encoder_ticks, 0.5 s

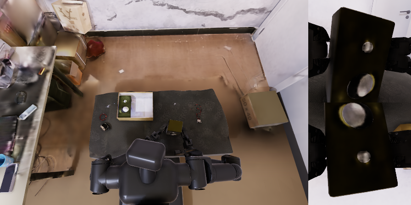R joints -4 -65 78 -108 17 32 -58, 310 -275 108, 95 21 -21, 23 -9 97, 0. L joints -9 22 -71 -88 -60 18 15, 340 -139 110, 69 -70 -17, -24 0 -97, 0. Camera 62 -24 1437, 35 -2 -94, -3 -100 1
2007,1311,2937,816,2237,2410,1391,0,1951,2293,1240,1046,1361,2256,2222,0

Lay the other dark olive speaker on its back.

1999,1282,2937,735,2239,2414,1436,0,1964,2320,1239,958,1373,2266,2151,0
